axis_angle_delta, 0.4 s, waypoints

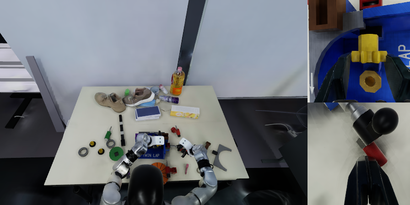R 358 -202 17, 28 45 -85, 83 -56 -3, 0. L 370 -34 78, 31 -49 -82, -95 -7 -31, 39. Camera -84 -17 987, 66 2 -75, 7 -100 3

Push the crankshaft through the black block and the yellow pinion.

right position: 0.7 -0.4 -0.3; rotation: -0.88 -0.36 -0.32 0.5
left rotation: -0.20 0.80 -0.56 0.4; gripper: 0.0
